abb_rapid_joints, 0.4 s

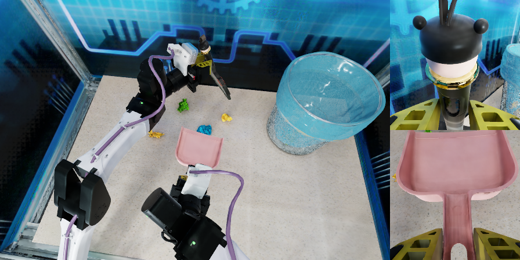R joints 60 104 83 -36 38 59, 310 28 167, 74 5 -67, -10 -98 -19, 24. L joints -17 139 123 19 27 -3, 640 27 297, 72 -70 4, -70 -72 2, 23. Camera 174 -8 763, 45 7 -89, 13 -99 -1
T_ROB_R: MoveAbsJ [60.2,104.3,82.6,-36.5,38.2,59.2], vmax, fine, tool0;
T_ROB_R: g_MoveTo 24.3;
T_ROB_L: MoveAbsJ [-17.0,138.5,122.5,19.0,26.7,-3.0], vmax, fine, tool0;
T_ROB_L: g_MoveTo 22.8;

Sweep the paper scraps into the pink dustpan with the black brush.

T_ROB_R: MoveAbsJ [66.8,112.5,77.2,-30.6,44.3,64.1], vmax, fine, tool0;
T_ROB_R: g_MoveTo 0.0;
T_ROB_L: MoveAbsJ [-19.8,144.5,126.1,20.8,25.0,-3.7], vmax, fine, tool0;
T_ROB_L: g_MoveTo 0.0;
